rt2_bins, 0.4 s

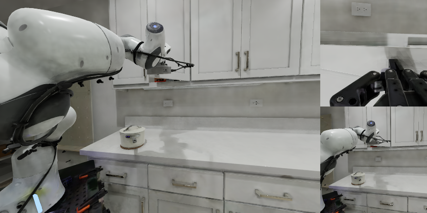R 598 -3 558, 60 76 -25, -79 62 -1, 0. Camera 153 -599 350, 61 79 -5, 79 -61 -2

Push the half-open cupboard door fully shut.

0 159 163 128 130 128 150 254
